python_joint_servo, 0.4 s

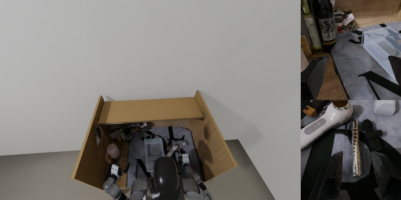R joints 16 -41 7 -37 49 34 -24, 239 -184 47, 79 6 -61, 8 -100 1, 35. L joints 15 17 73 -39 -22 46 -82, 166 275 189, 90 -37 -24, -37 -93 5, 82. Camera -93 65 1111, 69 2 -72, 1 -100 -2
right.servo_j([0.271, -0.712, 0.127, -0.642, 0.853, 0.598, -0.427])
right.gripper.move(0.035)
left.servo_j([0.269, 0.292, 1.279, -0.675, -0.379, 0.796, -1.439])
left.gripper.move(0.082)

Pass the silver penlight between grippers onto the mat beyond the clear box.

right.servo_j([0.191, -0.687, 0.173, -0.502, 0.842, 0.611, -0.389])
right.gripper.move(0.034)
